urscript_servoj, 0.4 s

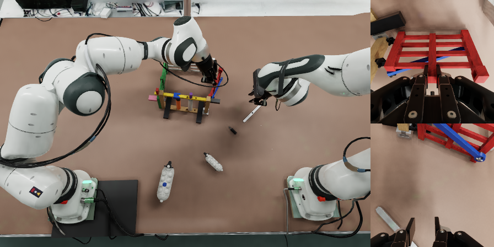R joints 19 7 12 -150 63 166 -120, 403 -301 79, 10 34 -93, 99 -2 10, 33. L joints -32 52 -23 -74 -12 133 -102, 470 -117 121, -21 -43 -88, 90 -43 -1, 15. Camera -85 30 1055, 34 0 -94, -1 -100 0
servoj([0.3250, 0.1165, 0.2008, -2.6239, 1.0929, 2.8917, -2.0884]) # right
rq_move(159) # right
servoj([-0.5637, 0.9085, -0.3935, -1.2995, -0.2133, 2.3248, -1.7820]) # left
rq_move(211) # left

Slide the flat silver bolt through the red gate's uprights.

servoj([0.3734, 0.0885, 0.0868, -2.6711, 0.4406, 2.8658, -1.9135]) # right
rq_move(158) # right
servoj([-0.5623, 0.9204, -0.3918, -1.2862, -0.2157, 2.3510, -1.7789]) # left
rq_move(255) # left
